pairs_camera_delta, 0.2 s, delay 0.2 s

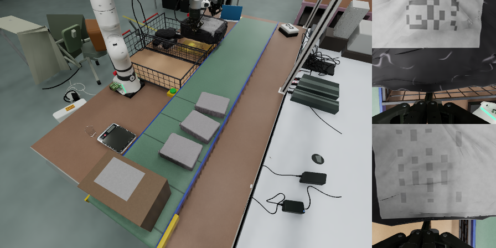R 64 -664 1239, 5 56 83, 88 37 -30, 0. L 215 -877 1392, -17 52 84, -87 -47 12, 0. Camera 872, -1 -60 -80

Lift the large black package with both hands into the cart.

R: position x=-43 y=-64 z=+46 rotation rx=+2.0 ry=+1.4 rz=-0.8 | L: position x=-60 y=-42 z=+31 rotation rx=-2.4 ry=-0.3 rz=+0.7 grip=-1
